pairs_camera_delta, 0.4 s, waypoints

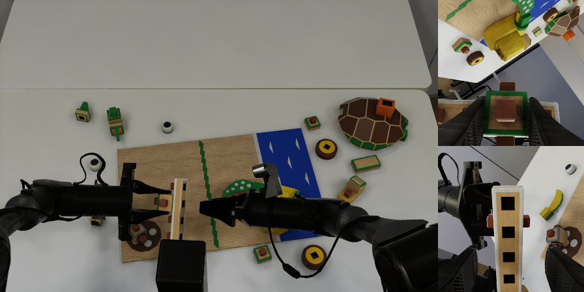R -13 112 1010, -95 -6 31, 31 4 95, 52. L -110 107 1036, 89 6 46, 7 -100 0, 31. Camera 1082, 0 -58 -82

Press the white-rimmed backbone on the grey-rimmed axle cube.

R: position x=-27 y=-2 z=+8 rotation rx=+0.6 ry=-0.4 rz=+0.3 grip=-1 | L: position x=+0 y=+0 z=+0 grip=-31
